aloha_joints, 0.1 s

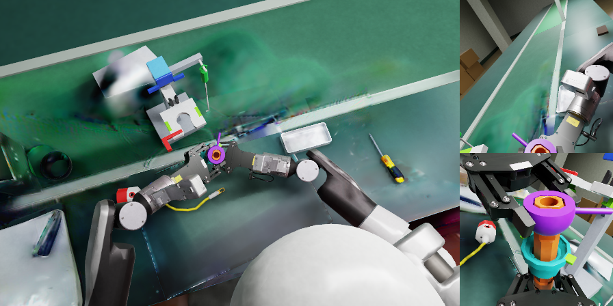R joints -7 23 -12 -93 3 -19 28, 450 -72 120, 67 74 -1, 70 -63 33, 26. L joints -33 31 43 -100 -8 9 -49, 414 -62 207, 18 -92 -35, -90 -1 -43, 45. Camera 153 50 1059, 28 -17 -95, -52 -86 0
[-0.568, 0.536, 0.742, -1.753, -0.147, 0.157, -0.862, 0.65, -0.117, 0.402, -0.212, -1.625, 0.061, -0.333, 0.494, 0.37]

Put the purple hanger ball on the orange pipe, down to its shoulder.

[-0.565, 0.529, 0.746, -1.732, -0.142, 0.138, -0.858, 0.00, -0.117, 0.402, -0.212, -1.625, 0.060, -0.333, 0.493, 0.00]
